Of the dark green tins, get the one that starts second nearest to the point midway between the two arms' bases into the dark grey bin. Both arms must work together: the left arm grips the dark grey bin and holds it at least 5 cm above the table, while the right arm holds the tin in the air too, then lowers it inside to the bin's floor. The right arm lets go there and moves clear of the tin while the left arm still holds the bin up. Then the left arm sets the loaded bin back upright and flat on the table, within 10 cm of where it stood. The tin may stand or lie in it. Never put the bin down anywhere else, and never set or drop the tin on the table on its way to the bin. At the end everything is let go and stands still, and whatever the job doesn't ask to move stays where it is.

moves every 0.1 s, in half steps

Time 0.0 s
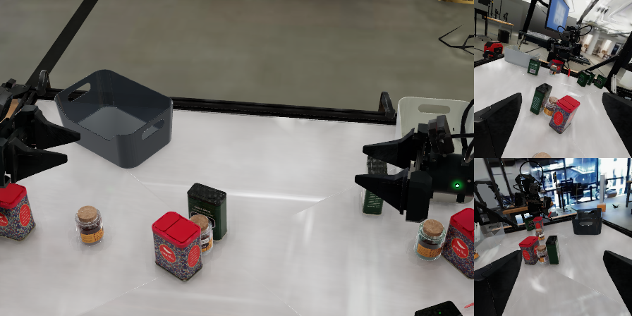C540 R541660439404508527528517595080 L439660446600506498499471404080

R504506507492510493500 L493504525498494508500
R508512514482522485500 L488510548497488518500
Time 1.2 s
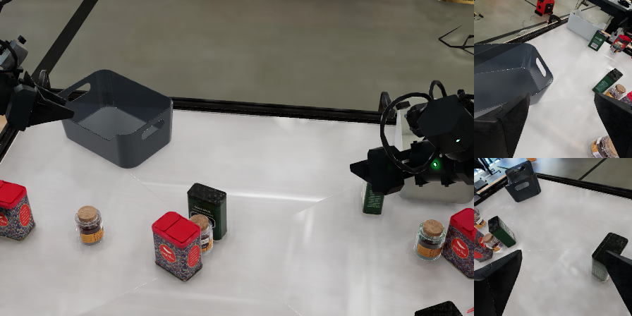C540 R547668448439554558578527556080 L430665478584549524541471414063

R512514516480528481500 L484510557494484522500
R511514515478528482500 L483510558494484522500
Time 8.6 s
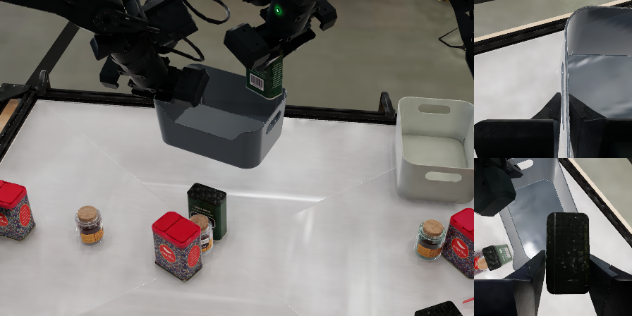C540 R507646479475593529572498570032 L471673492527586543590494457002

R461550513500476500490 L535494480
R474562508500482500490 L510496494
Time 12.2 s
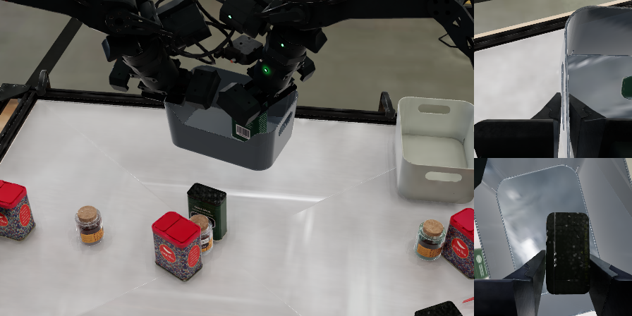C540 R503670480472592526564498577032 L474672491526586544591494458002

R500512500
R500500500
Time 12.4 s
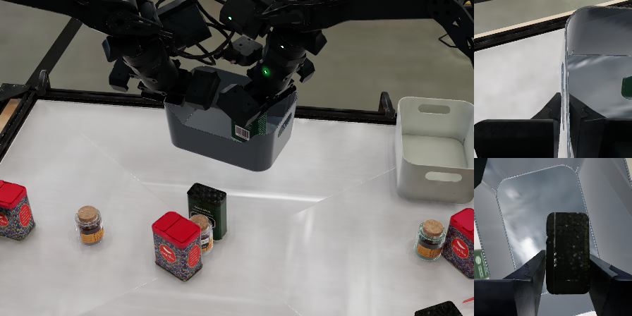C540 R503670480471592526564499577032 L473672491525586544591495458002

R500500500
hold
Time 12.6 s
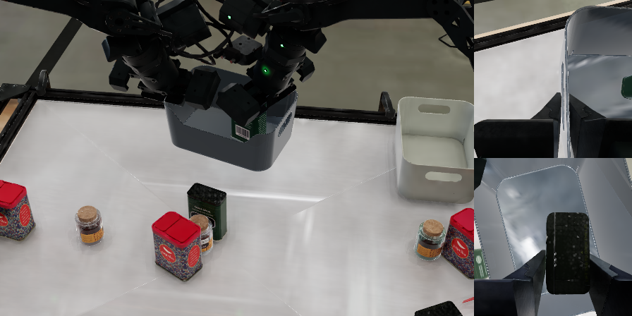C540 R503670480472592526564498577032 L473672491526586544591494458002

R500504500
R502504499
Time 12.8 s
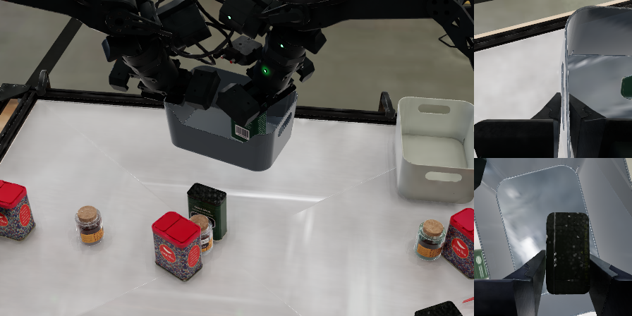C540 R503670480472592526564498577032 L473672491526586544591494458002

hold
R502504499500500500517
R500504500500500500517
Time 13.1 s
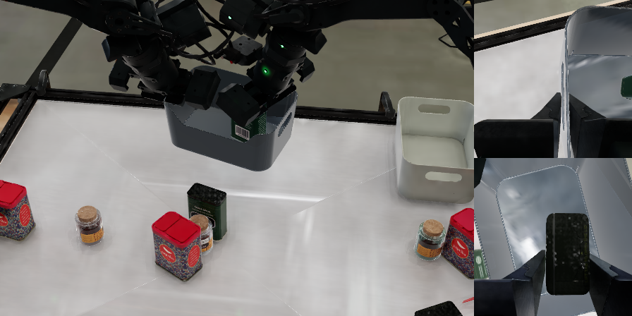C540 R503670480472592526564498577039 L474672491526586544591494458002

R502504499500500500515
hold
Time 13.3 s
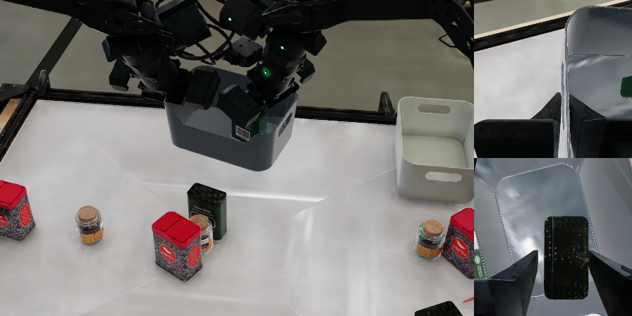C540 R503671480472592526564498577047 L474672490526586544591494458002

hold
hold
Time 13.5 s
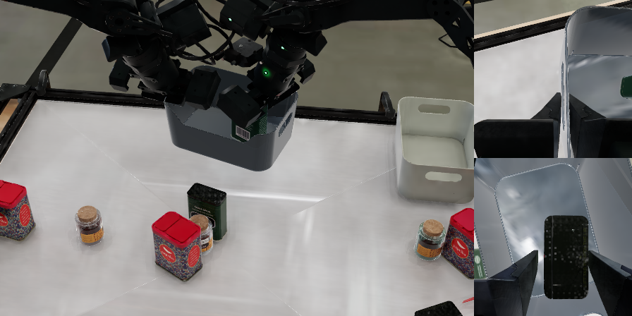C540 R503671480472592526564498577047 L474672490526586544591494458002

hold
R504478495
R509458492
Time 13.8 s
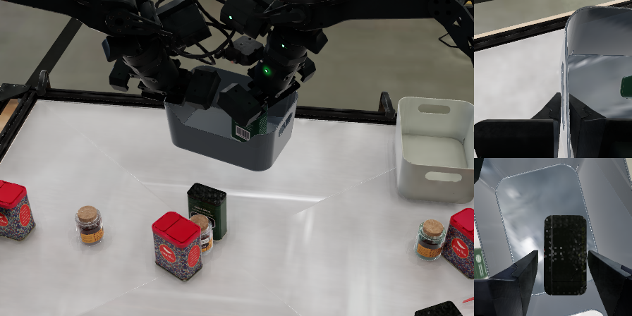C540 R504669480472592526564498577047 L474672490526586544591494458002

R516424488
R521406484
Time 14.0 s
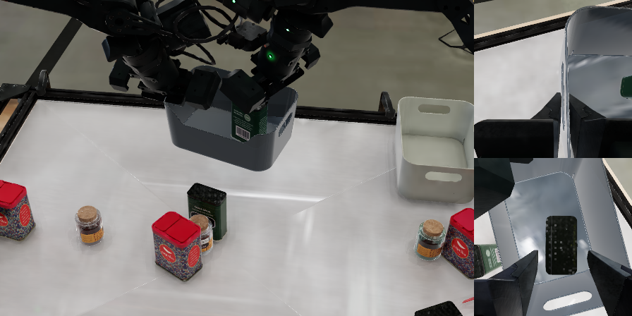C540 R505661479472592526564498577047 L474672490526586544591494458002

R523394480500500500533
R523390480500500500533
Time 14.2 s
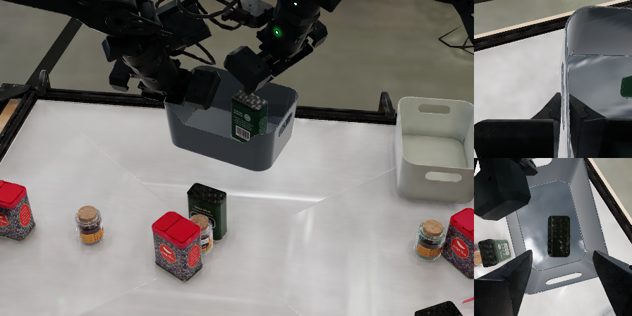C540 R507649477471592526564498577067 L474672490526586544591494458002

R516434488500500500521
R505478497
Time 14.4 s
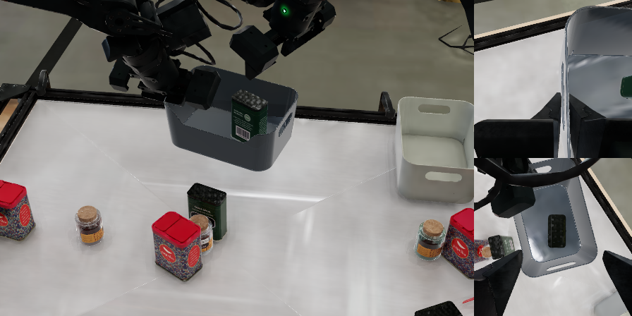C540 R509643476471592526564498577079 L474672490526586544591494458002

hold
hold
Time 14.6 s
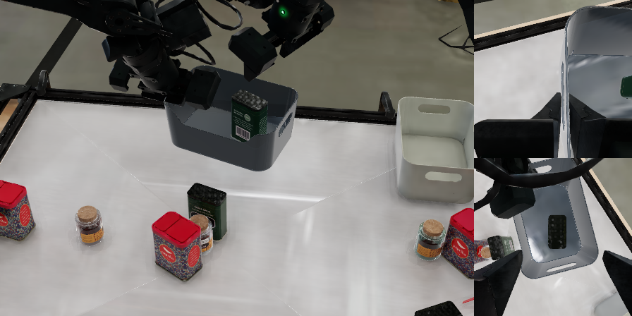C540 R508644476472592526564498577079 L474672490526586544591494458002

hold
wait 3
L481502511499504498498
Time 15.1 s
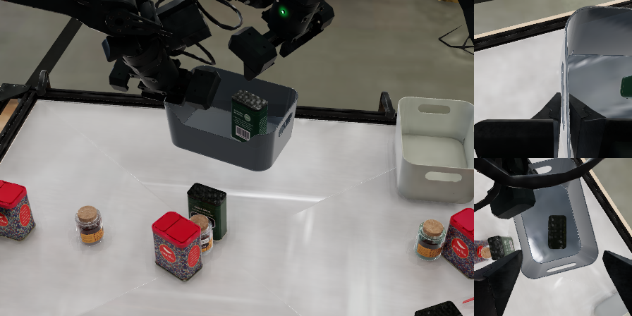C540 R508644476471592526564498577079 L473672491526586543590494458002

L461502525500506500498
L445500534500506500498
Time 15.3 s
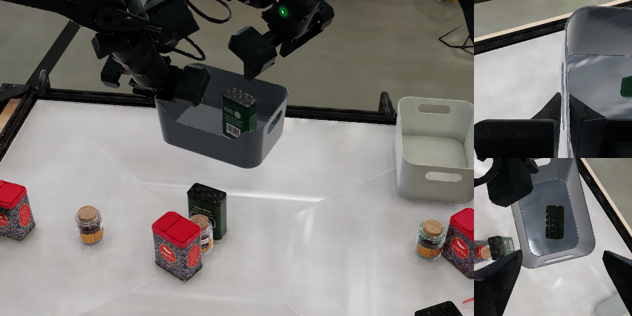C540 R508644476471592526564498577079 L469672494527586543589494456002

L444500535500506500498
L442502536500508500498
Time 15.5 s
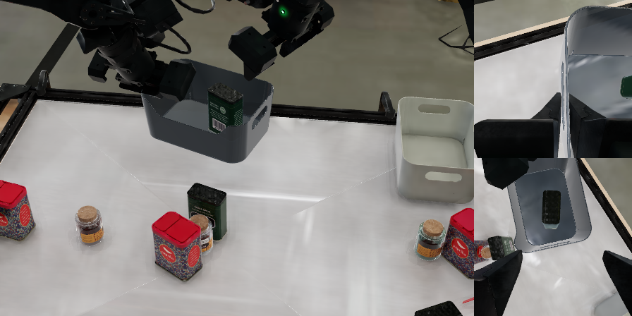C540 R508644476471592526564498577079 L463672497528586542589493454002

L440500537500508500498
L439500535500508500498
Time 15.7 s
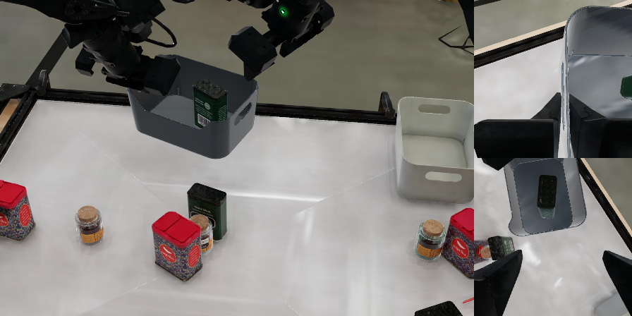C540 R508644476471592526564498577079 L457672501529587541587493451002

L442500536500508500498
L442500536502508499498
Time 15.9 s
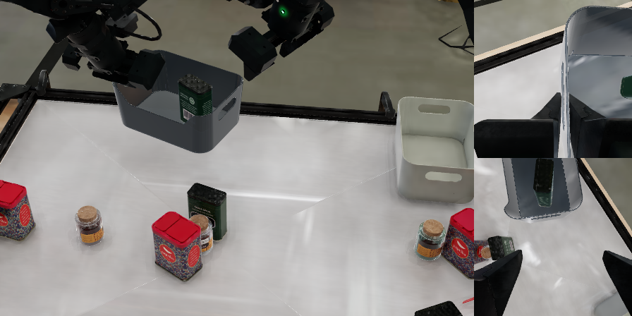C540 R508644476471592526564498577079 L451672505530587540586493449002

L442500536502508499498
L442500536500508500498
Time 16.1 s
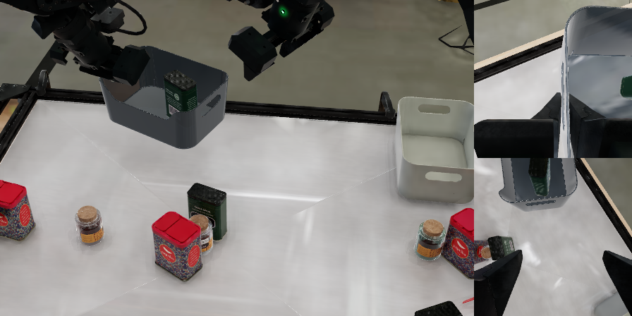C540 R508644476471592526564498577079 L445672508532586539584493447002

L442500536500508500498
L439504535500508500498
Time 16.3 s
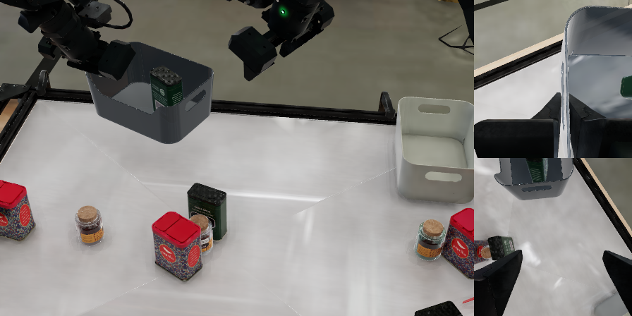C540 R508644476471592526564498577079 L439672512533586538583493445002

L439506535500508500498
L444514535500508500498
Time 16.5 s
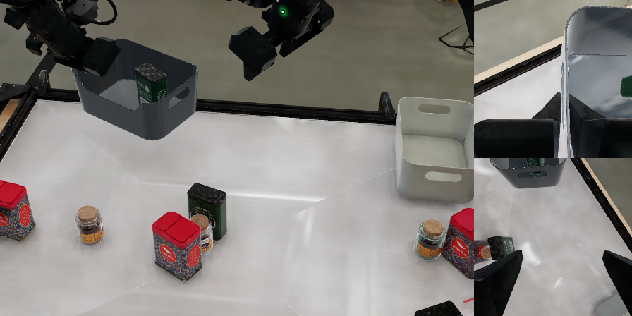C540 R508644476471592526564498577079 L433673516534587537582492443002

L445522534500508500498
L458538527500508500498
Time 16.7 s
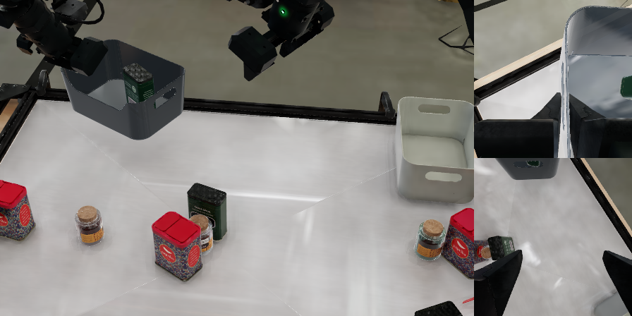C540 R508644476471592526564498577079 L427675519535587536580492441002

L464550521500508500498
L481534511
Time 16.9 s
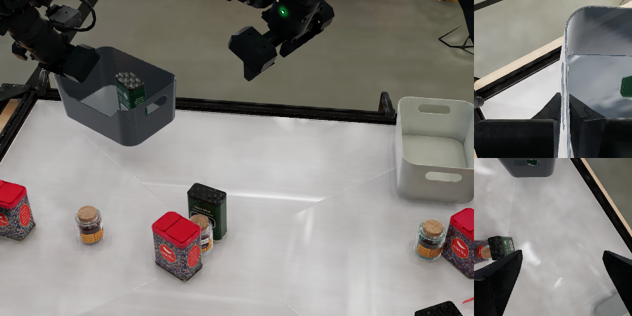C540 R508644476471592526564498577079 L424680521536587535579492439002

L491532505
L495536503
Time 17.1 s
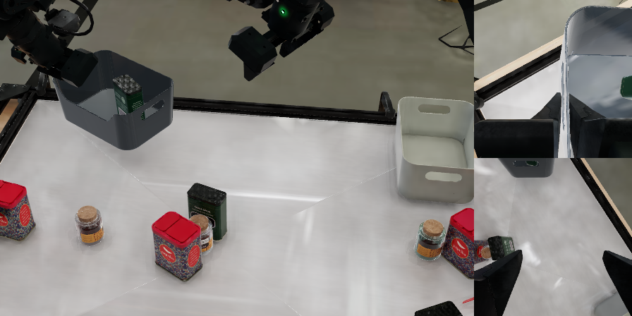C540 R508644476471592526564498577079 L424683521536586535578492438002

L493540504
L495530503
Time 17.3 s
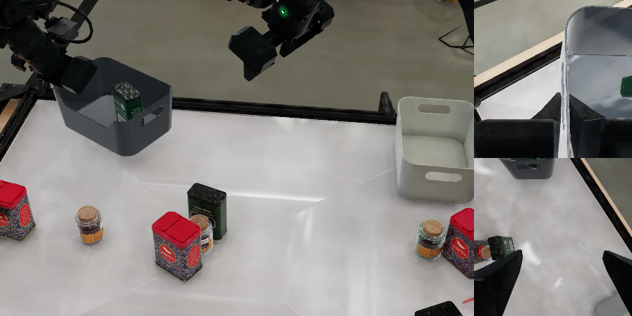C540 R508644476471592526564498577079 L423686522536586535579492439002

L498524501
L499522498
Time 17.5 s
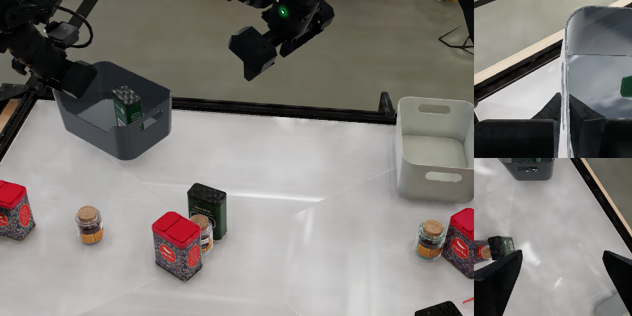C540 R508644476471592526564498577079 L423688522536586535578492438002

L499518498
L500514500
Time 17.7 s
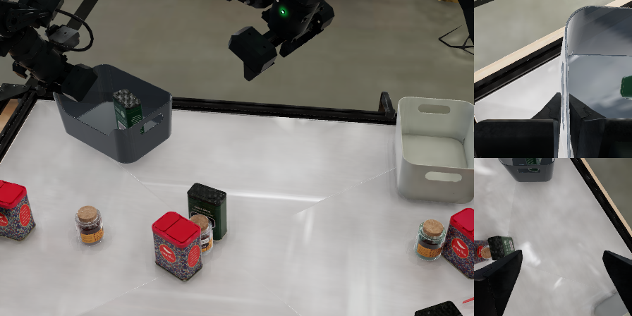C540 R508644476471592526564498577079 L423690521536586535578492438002

L500510500
L502510499
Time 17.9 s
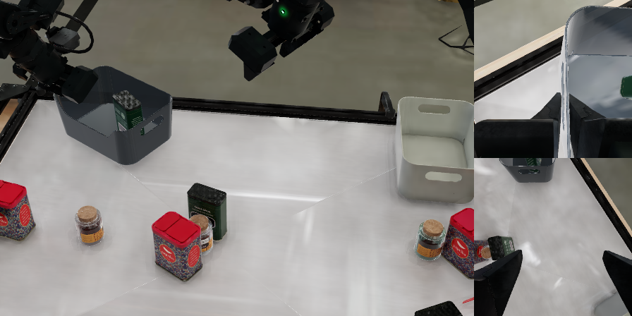C540 R508644476471592526564498577079 L423691522536586535578492438002

L500512500
L500512500
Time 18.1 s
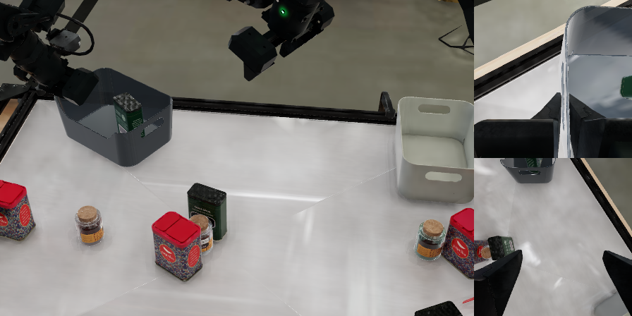C540 R508644476471592526564498577079 L423692522536586535578492438002

L499508498
L499504498
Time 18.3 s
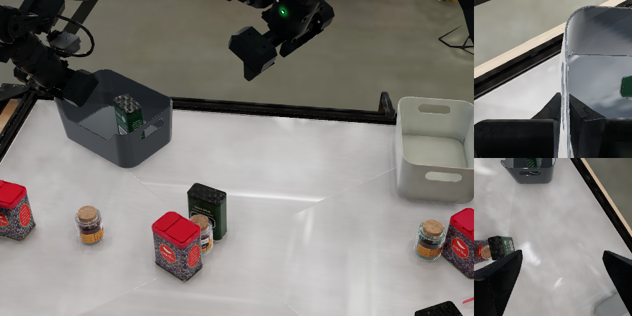C540 R508644476471592526564498577079 L423693522536586535578492438002

hold
hold
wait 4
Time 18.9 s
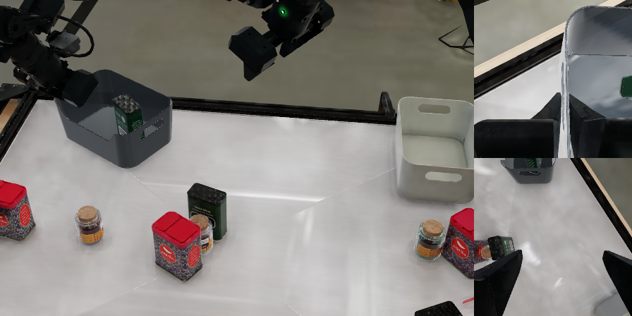C540 R508644476471592526564498577079 L422693521537586535578491439002

L500500500501500502522
L500500500501500502522
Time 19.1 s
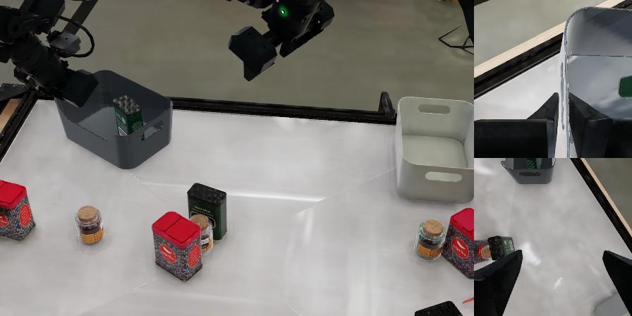C540 R508644476471592526564498577079 L423693521537586535578491438013

L500500500500500500516
hold
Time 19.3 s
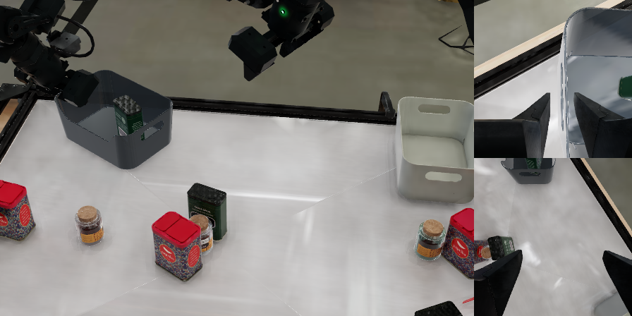C540 R508644476471592526564498577079 L423693521537586535578491438022

hold
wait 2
L495482496500500500505
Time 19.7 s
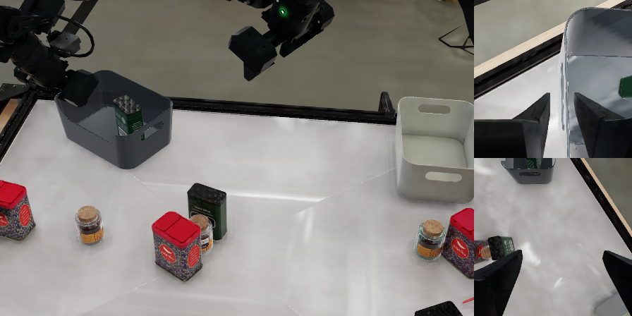C540 R508644476471592526564498577079 L423692521537586535578491438023

L490462490500500500505
L484436484500500500515
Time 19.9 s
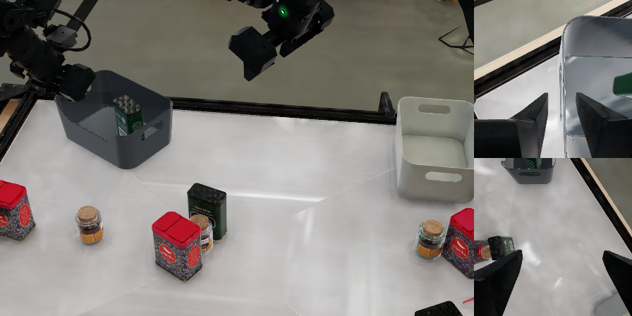C540 R508644476471592526564498577079 L421687520536586535578492439029

L479420480500500500513
L475408477500500500538
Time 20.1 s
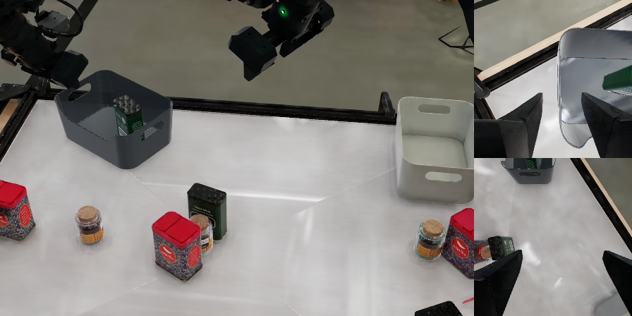C540 R508644476471592526564498577079 L419679518536586535579491439043

L474408475500500500532
L484444484500500500520
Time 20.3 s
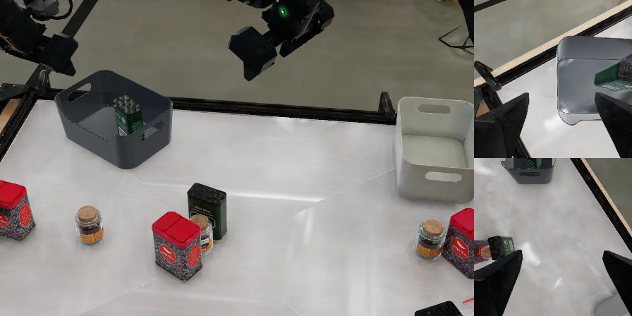C540 R508644476471592526564498577079 L417670516536586535579491439067

L494482494
hold
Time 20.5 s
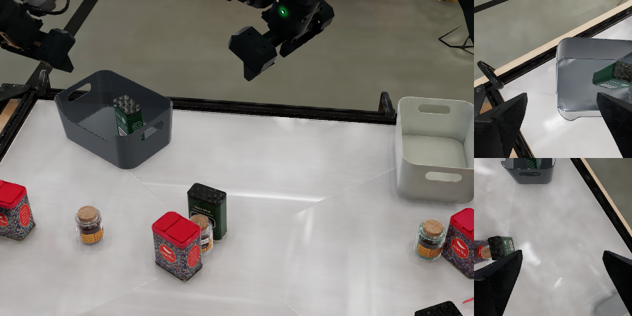C540 R508644476471592526564498577079 L417669516536586535579491439069

hold
hold
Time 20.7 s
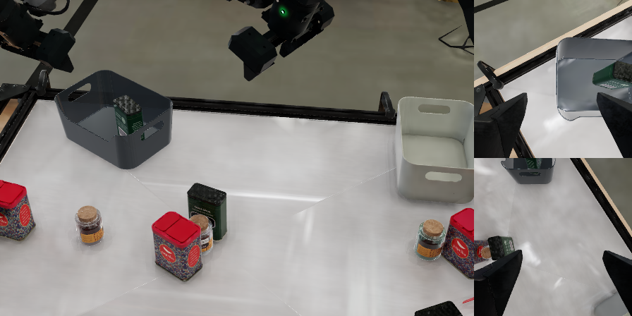C540 R508644476471592526564498577079 L417669516536586535579491439069

hold
hold
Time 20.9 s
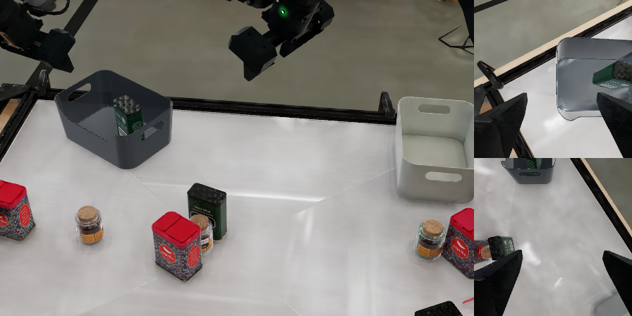C540 R508644476471592526564498577079 L417669516536586535579491439069

hold
hold
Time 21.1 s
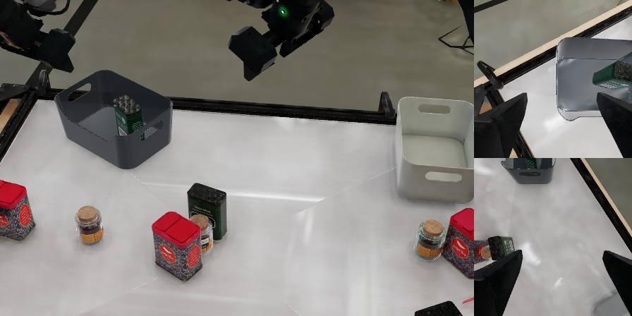C540 R508644476471592526564498577079 L417669516536586535579491439069

hold
hold
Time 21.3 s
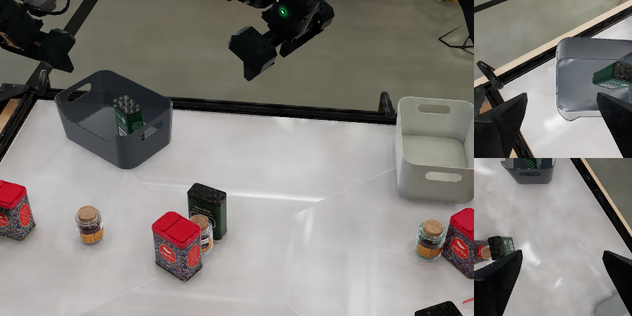C540 R508644476471592526564498577079 L417669516536586535579491439069

hold
hold
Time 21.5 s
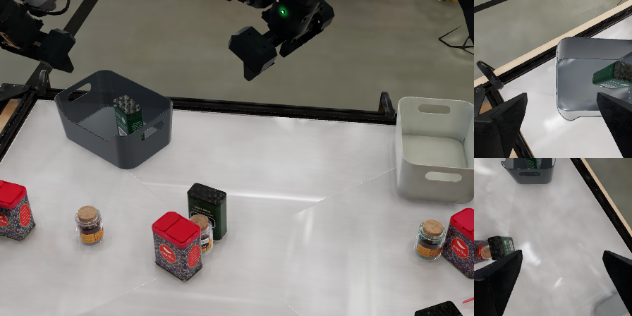C540 R508644476471592526564498577079 L417669516536586535579491439069

done
